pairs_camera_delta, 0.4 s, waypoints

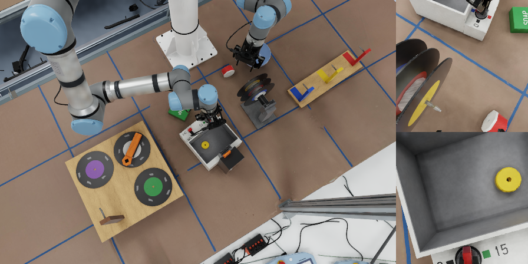R 50 -68 1422, 0 26 97, -92 37 -10, 13. L 218 -306 1351, -9 41 91, -89 -45 11, 67. Camera 1445, 0 -26 -97

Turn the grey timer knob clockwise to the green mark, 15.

R: position x=+0 y=-1 z=+0 rotation rx=+0.2 ry=+12.6 rz=+46.8 grip=+1 | L: position x=+44 y=+46 z=-64 rotation rx=+6.7 ry=+15.7 rz=+26.3 grip=-45
